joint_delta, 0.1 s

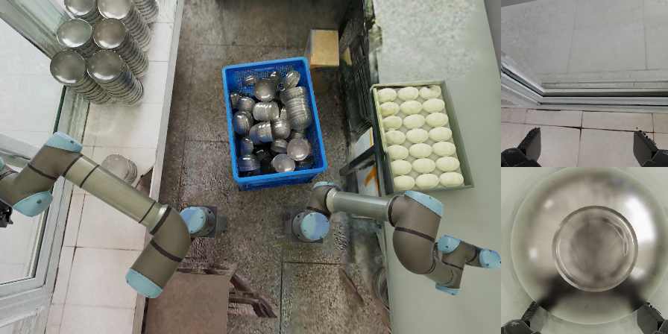R joints -20 -54 94 -130 -91 -21, -95 -930 -125, 0 0 -100, 100 3 0, 87. L joints 149 -100 75 -79 -61 -208, -2 781 434, -30 44 -85, 95 9 -29, 87. Camera -26 -24 1314, 22 4 -97, 5 -100 -3

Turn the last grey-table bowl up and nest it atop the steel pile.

R495483527488500495501
